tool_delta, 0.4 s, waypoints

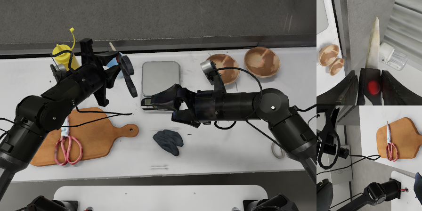R 12 545 222, -88 46 15, 46 89 -3, 98. L -110 521 338, 48 42 77, -10 -85 52, 27. Camera 863, -1 92 39, 100 1 0

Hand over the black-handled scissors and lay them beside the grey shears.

R511423500534477545501 L500500500500500500473
